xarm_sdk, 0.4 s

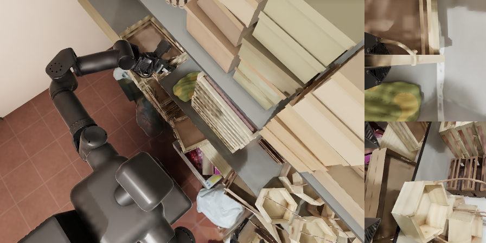R 273 -435 453, 76 32 -57, 39 -92 0, 103. L 513 431 474, 64 -2 -77, -3 -100 0, 17. Camera 156 -89 1531, 18 22 -96, 78 -63 0
right.set_servo_cartesian([273.2, -434.9, 453.1, 180.0, -55.5, 23.2])
right.set_gripper_position(850)
left.set_servo_cartesian([513.1, 430.7, 474.3, 179.8, -39.6, -1.4])
left.set_gripper_position(138)

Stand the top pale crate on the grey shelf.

left.set_servo_cartesian([554.6, 431.2, 454.7, 179.8, -40.2, -0.4])
left.set_gripper_position(0)
